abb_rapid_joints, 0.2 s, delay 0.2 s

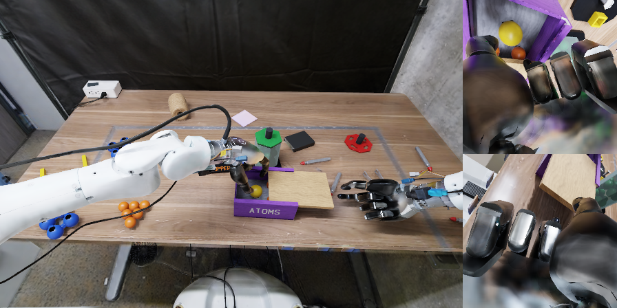R joints -69 -47 17 -106 56 -73 22, 408 -271 78, 22 96 -15, -2 16 99, 32, tips -22 -140 241, -21 -184 242, -3 -138 146, 20 -138 142, 36 -148 131. L joints 23 52 66 -122 37 11 -23, 433 -33 88, -6 -20 -98, 86 -51 5, 48, tips -33 139 231, -33 195 232, -6 148 137, 11 154 131, 27 162 117. Camera 30 23 631, 68 1 -73, 1 -100 -1
T_ROB_R: MoveAbsJ [-68.6,-46.6,16.7,-105.9,56.2,-72.9,21.8], vmax, fine, tool0;
T_ROB_R: g_MoveTo 31.5;
T_ROB_R: Set_thumb [-22.0,-139.9,240.7];
T_ROB_R: Set_index [-21.4,-184.4,242.0];
T_ROB_R: Set_middle [-3.0,-138.4,145.9];
T_ROB_R: Set_ring [20.1,-137.6,141.8];
T_ROB_R: Set_little [36.1,-147.8,130.5];
T_ROB_L: MoveAbsJ [22.8,51.9,66.3,-121.9,36.6,11.4,-23.3], vmax, fine, tool0;
T_ROB_L: g_MoveTo 47.9;
T_ROB_L: Set_thumb [-32.7,138.8,231.2];
T_ROB_L: Set_index [-33.4,194.9,231.7];
T_ROB_L: Set_middle [-6.0,148.2,136.8];
T_ROB_L: Set_ring [10.7,154.4,130.5];
T_ROB_L: Set_little [27.2,162.1,117.4];

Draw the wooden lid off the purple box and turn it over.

T_ROB_R: MoveAbsJ [-66.9,-43.9,16.5,-105.1,63.5,-75.9,12.7], vmax, fine, tool0;
T_ROB_R: g_MoveTo 31.6;
T_ROB_L: g_MoveTo 50.9;
T_ROB_L: Set_thumb [-32.5,139.3,231.2];
T_ROB_L: Set_index [-33.4,194.7,231.7];
